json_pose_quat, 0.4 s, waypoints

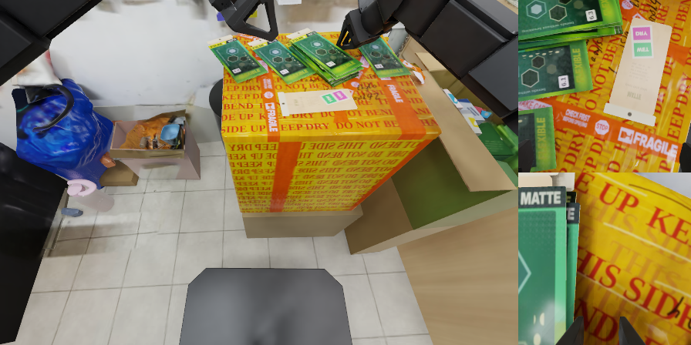R 771 -185 25, 49 30 -82, 51 -86 0, 20. L 595 28 161, 24 -60 -77, -93 -37 0, 87. Base. Camera 219 26 327, 50 0 -87, 1 -100 0
{"right": {"position": [0.771, -0.185, 0.025], "rotation": [0.082, -0.919, -0.254, -0.291], "gripper": 0.020}, "left": {"position": [0.595, 0.028, 0.161], "rotation": [0.192, 0.776, -0.529, 0.283], "gripper": 0.087}, "base": [0.000, 0.000, 0.000]}

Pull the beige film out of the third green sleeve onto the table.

{"right": {"position": [0.766, -0.178, 0.026]}, "base": [0.000, 0.000, -0.001]}
